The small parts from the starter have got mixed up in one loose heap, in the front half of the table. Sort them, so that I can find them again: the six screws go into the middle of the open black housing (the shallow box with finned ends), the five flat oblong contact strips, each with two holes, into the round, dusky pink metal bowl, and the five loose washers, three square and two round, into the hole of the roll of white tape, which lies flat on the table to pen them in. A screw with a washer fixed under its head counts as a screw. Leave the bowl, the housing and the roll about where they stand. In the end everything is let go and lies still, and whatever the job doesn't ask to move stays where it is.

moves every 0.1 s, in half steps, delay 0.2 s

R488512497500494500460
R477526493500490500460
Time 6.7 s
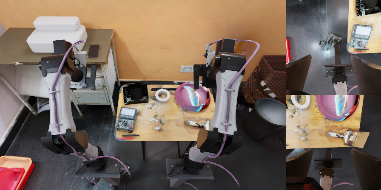C557 R569655358500588547599505491087 L431656361501587549600500499087

R451552482500480500463
R425564471503472499484
R408580462505468498491
R403590462503470497500
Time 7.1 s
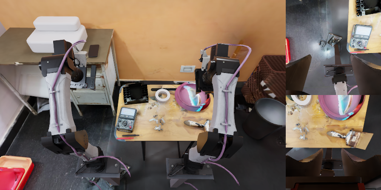C557 R565663358496589545600505497037 L431656361501587549600500499087

R402598459501472498500
R406602461501476498500
R410600461501478498500
R412598461501478498500
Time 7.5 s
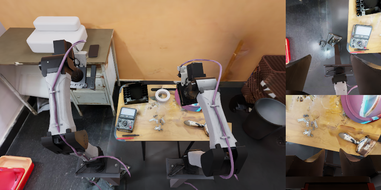C557 R547680353487589544598505519032 L431656361501587549600500499087

R421588465501478498500
R429580468500478500500
R443564474501478498500
R450554479501478498500
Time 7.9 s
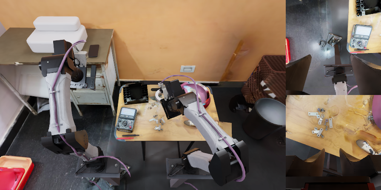C557 R531698347480589540593504537032 L431656361501587549600500499087

R465540485501484498500
R475532487499490497500
R487518495
R494508500
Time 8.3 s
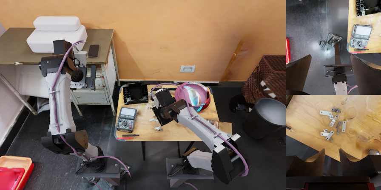C557 R523707344475589537588504548032 L431656361501587549600500499087

hold
hold
hold
hold
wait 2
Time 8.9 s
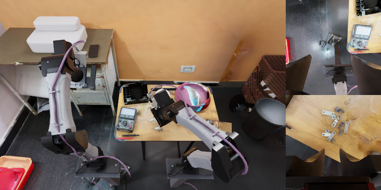C557 R522708344475589537587504549032 L431656361501587549600500499087

hold
hold
hold
R493504506500484496486
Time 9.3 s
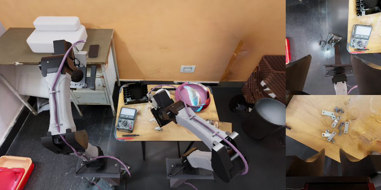C557 R522708344475589537587504549032 L431656361501587549600500499087

R486506512498466488486
R471510527496436479493
R457504547498412473500
R446502558499394471500
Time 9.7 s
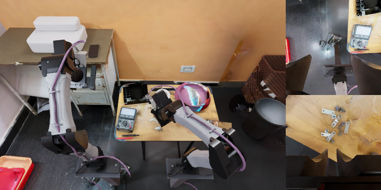C557 R522711344478592533583501555019 L431656361501587549600500499087

R443506559497386471500
R447510554496382472500
R450512548496380472500
R462516530494380472500
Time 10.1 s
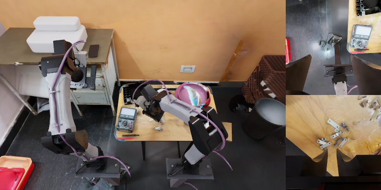C557 R515715353483597517548493587019 L431656361501587549600500499087

R469520517494380472500
R481516514498408480500
R488510514501434487500
R491498516502462496500
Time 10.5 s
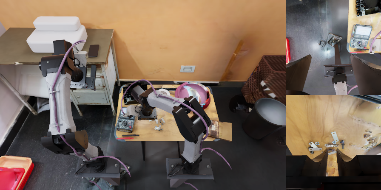C557 R508720356493600503492496600019 L431656361501587549600500499087

R493494512501478498500
R492494510500486500500
R492492510500490500500
R492492510501492503500
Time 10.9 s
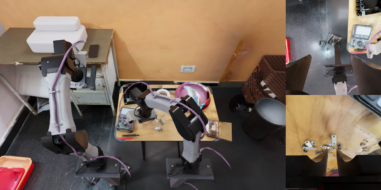C557 R507722357497600502473497596019 L431656361501587549600500499087

R491490507501494503500
R493492506
R494494504
hold
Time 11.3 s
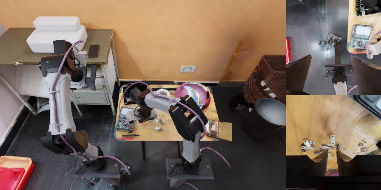C557 R507721358496600503470496595019 L431656361501587549600500499087

hold
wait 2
R497512497496500498500
R495522496
R495536496493500495500
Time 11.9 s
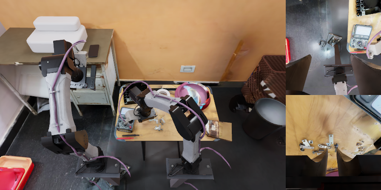C557 R506721359496600503470496595019 L431656361501587549600500499087

R498544495492502494500
R496540498493502497500
R496530500
R495514502
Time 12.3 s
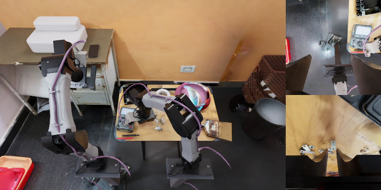C557 R507726358500600498469502595019 L431656361501587549600500499087

R496508500
R499506497
R499506497
R499506497
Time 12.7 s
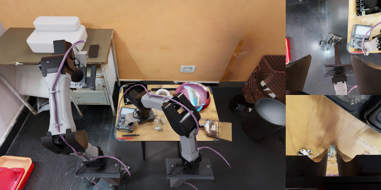C557 R506728358501600498469502595019 L431656361501587549600500499087

R499506497
R499506497
R499506497
R499506497
R499506497
R499506497
R499506497
R499506497
R499506497497502501481
R500506496497502501481
R503506493496502498492
R503506493496502498492
R503506493496502498492
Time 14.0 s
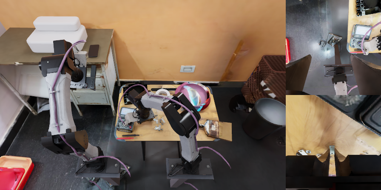C557 R506728359500600499469501595009 L431656361501587549600500499087

R500496496499502502492
R498486499501500503492
R495472502506500507492
R492458510511500509492
R492458510511500509492
R494460508510500508492
R497466507508500506492
R497468507508500506492
R496468509511500505492
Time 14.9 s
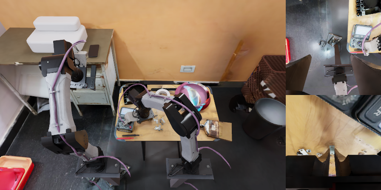C557 R505727359498600499469500595009 L431656361501587549600500499087

R498468510511500505492
R499474508507500503492
R502486505
R503496503
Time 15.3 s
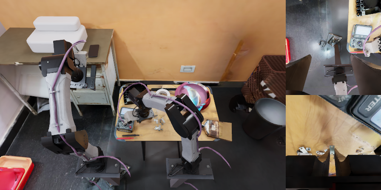C557 R504724359495600502470497595009 L431656361501587549600500499087

R502496505
R502496505
R501498503
R500498504
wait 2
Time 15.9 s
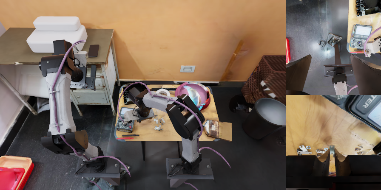C557 R504724359495600503470496595009 L431656361501587549600500499087

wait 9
R515494511500506500492
R533488520500512500492
R570474544502520501492
R601464566502528501492
R622456581502530501492
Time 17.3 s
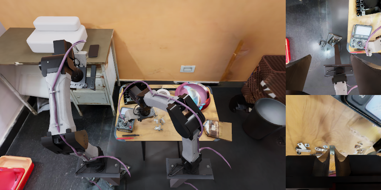C557 R507722361496600503473496596009 L431656361501587549600500499087

R627454585502528501492
R630456584503526499492
R632462585501524498492
R633482586498524499492
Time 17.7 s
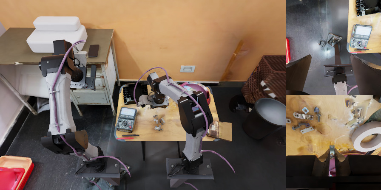C557 R529714375496600505494494600009 L431656361501587549600500499087

R636504585494524498492
R638522581492524499492
R635526582492524499492
R615552572491524501492
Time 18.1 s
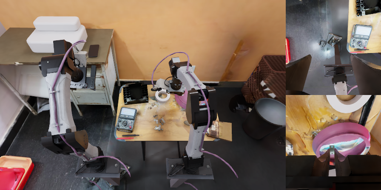C557 R553706390498600510513491599009 L431656361501587549600500499087

R595580559493526501492
R551604528490526502492
R522614509490530502492
R504596495490524502492
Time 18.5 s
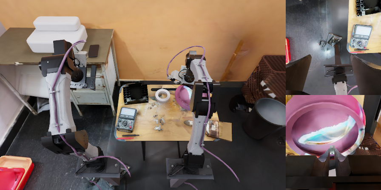C557 R573710402499600510528491596009 L431656361501587549600500499087

R500590480487520501492
R498574478486512503492
R498560478487508501492
R498550480487506501492
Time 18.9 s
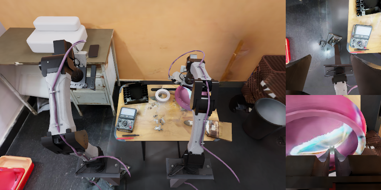C557 R575719405500599512537489592009 L431656361501587549600500499087

R498548480487504501492
R500546480487504501492
R500546480487504501492
R499540482488504502492
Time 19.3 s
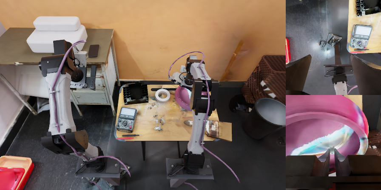C557 R575721405500599511539490591009 L431656361501587549600500499087

R498524488493502501492
R499508497
hold
hold
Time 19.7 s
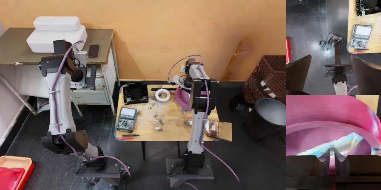C557 R575726402499600505540495591009 L431656361501587549600500499087

R499498502502500501514
R499496502502500501506
R501470503507500499500
R501444503512500496500
R492406492521500496500
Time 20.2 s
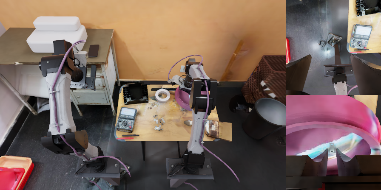C557 R575726402500600506541495591017 L431656361501587549600500499087

R485368485528500494500
R454376464527506498500
R424412443517514501500
R396454416505526504500
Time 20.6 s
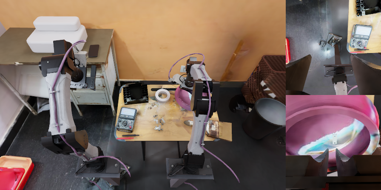C557 R574717399501599511542489590015 L431656361501587549600500499087

R388472404500538506500
R390478400499548508500
R391478397501554509500
R394492395501558509500
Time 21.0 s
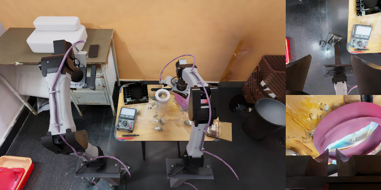C557 R558712386501599511550490586015 L431656361501587549600500499087

R397506394498560510500
R405512406498560510500
R413512418500560511500
R430516439501560513500
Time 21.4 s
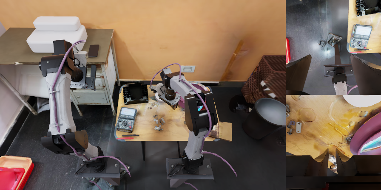C557 R541714368501600505569495572015 L431656361501587549600500499087

R444520453501560513500
R461518473501546513500
R470516483500532511500
R480506492501518509500
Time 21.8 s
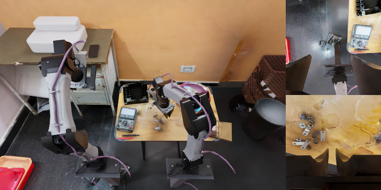C557 R532721358501600503586497550015 L431656361501587549600500499087

R483500493501508507500
R487496495500502506500
R487494495
R488494497
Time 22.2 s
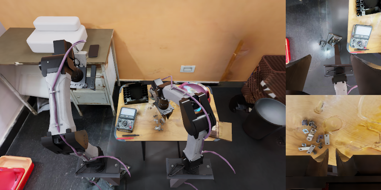C557 R530723356499600504591499540015 L431656361501587549600500499087

R489494495
R490494498
R492494499
R496494500
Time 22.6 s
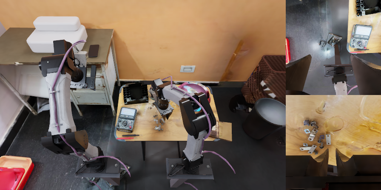C557 R530723356498600503591500540015 L431656361501587549600500499087

R497494501
R499494502
R499494502
R501494503
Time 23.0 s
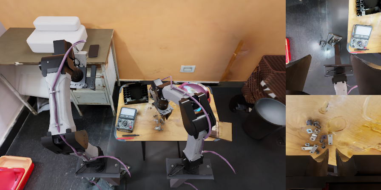C557 R529723356497600503591501541015 L431656361501587549600500499087

R499494502
R500496500
hold
hold
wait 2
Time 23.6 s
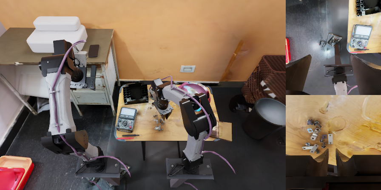C557 R529722356497600504591501541015 L431656361501587549600500499087

R496510498
R492518499497500497500
R494530500495500496500
R497542501492502494500
R504548500490502494500
R505546498490502494500
R504532500493500495500
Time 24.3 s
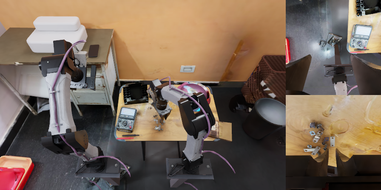C557 R527724356497600503591501541015 L431656361501587549600500499087

R505526498493500495500
R505522498495500496500
R505522498495500496500
R505522498495500496500
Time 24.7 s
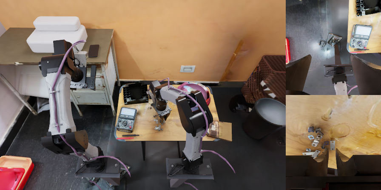C557 R527726356498600502591501541015 L431656361501587549600500499087

R505522498495500496500
R505516498495500496500
R505510498
R503504499
R503504499
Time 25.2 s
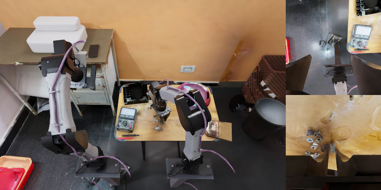C557 R527728356499600500591501541015 L431656361501587549600500499087

R503504499
R503504499
R503504499
R503504499
R503504499
R503504499
R503504499
R503504499
R503504499498500499485
R503504499498500499485
R503504499498500499492
R503504499498500499492
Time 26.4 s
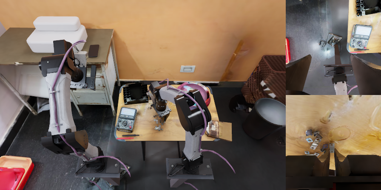C557 R527728356499600500591501541009 L431656361501587549600500499087

R503504499498500499492
R503504499
R503504499
R503504499
R503504499
R501504498
R501504498
R503504499
R503504499
R503504499
R503504499
R501504498
R501504498
R503504499
R500490504504502502492
R499474508509502504492
R494452515518500508492
R491430522527500513492
R518414540525502513492
R545412553518502508492
R585422572511504505492
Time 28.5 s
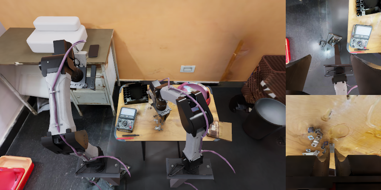C557 R527725357497600505591501541009 L431656361501587549600500499087

R608428588512502503492
R622438592510498502492
R626450589506494500492
R626462589506492500492
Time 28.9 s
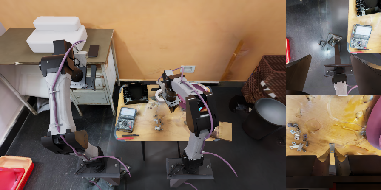C557 R542715367497600508594500535009 L431656361501587549600500499087

R625468595506492500492
R625476595506494500492
R625480595507494499492
R600508576507494499492
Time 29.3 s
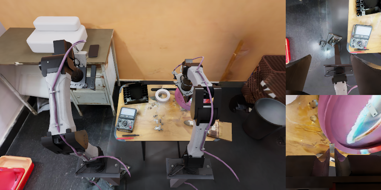C557 R564712381498600506595500532009 L431656361501587549600500499087

R577536560507494499492
R540552534503496499492
R521554524505498498492
R510536513505500498492
